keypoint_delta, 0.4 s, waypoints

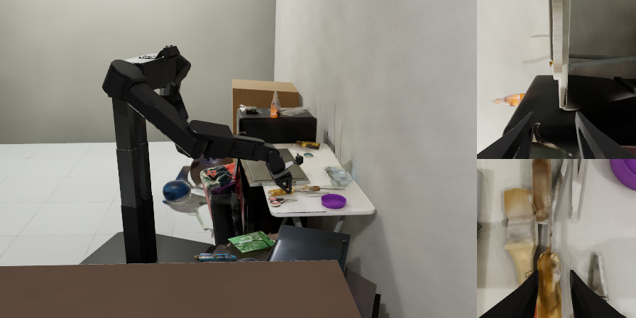R 192 738 1682, 42 90 8, 19 0 -98, 34. L -67 756 2209, 100 0 0, 0 100 0, 43. Camera 884, 0 34 94, 100 0 0

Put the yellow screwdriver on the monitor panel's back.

R499502501506501468493501534 L500500500500504500500495500
